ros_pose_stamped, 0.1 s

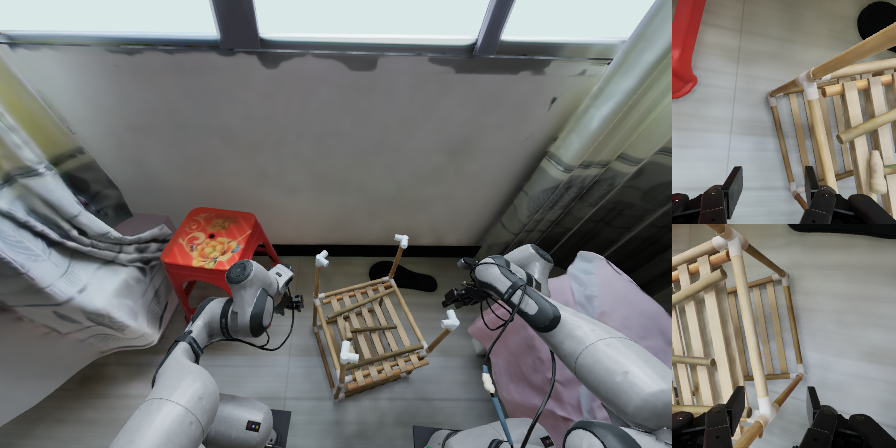R 408 -326 428, -1 37 -93, 17 -91 -37, 57. L 328 231 432, 18 -23 -96, 18 -95 26, 56. Camera -62 64 1337, 66 4 -75, 9 -100 3
right_pose: {position: {x: 0.4080, y: -0.3263, z: 0.4285}, orientation: {x: -0.978, y: -0.087, z: -0.010, w: 0.190}}
right_gripper: {position: 0.0569}
left_pose: {position: {x: 0.3278, y: 0.2312, z: 0.4319}, orientation: {x: 0.984, y: 0.101, z: 0.078, w: 0.123}}
left_gripper: {position: 0.0561}

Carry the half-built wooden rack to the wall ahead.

right_pose: {position: {x: 0.4183, y: -0.3082, z: 0.4040}, orientation: {x: -0.966, y: -0.108, z: 0.012, w: 0.235}}
right_gripper: {position: 0.0524}
left_pose: {position: {x: 0.3238, y: 0.2026, z: 0.4121}, orientation: {x: 0.982, y: 0.119, z: 0.051, w: 0.136}}
left_gripper: {position: 0.0516}
